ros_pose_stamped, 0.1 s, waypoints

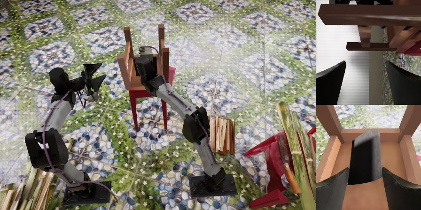R 563 -3 543, 97 5 -24, 5 -100 -2, 60. L 471 203 615, 36 -93 0, -1 0 -100, 73. Camera -153 -43 1234, 56 -2 -83, -5 -100 -2
right_pose: {position: {x: 0.5633, y: -0.0028, z: 0.5433}, orientation: {x: -0.788, y: -0.012, z: -0.615, w: 0.022}}
right_gripper: {position: 0.0600}
left_pose: {position: {x: 0.4712, y: 0.2029, z: 0.6148}, orientation: {x: -0.133, y: 0.696, z: -0.695, w: 0.123}}
left_gripper: {position: 0.0734}

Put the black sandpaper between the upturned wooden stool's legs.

right_pose: {position: {x: 0.5705, y: -0.0095, z: 0.5211}, orientation: {x: -0.795, y: -0.022, z: -0.606, w: 0.012}}
right_gripper: {position: 0.0345}
left_pose: {position: {x: 0.4709, y: 0.2028, z: 0.6147}, orientation: {x: -0.129, y: 0.696, z: -0.696, w: 0.116}}
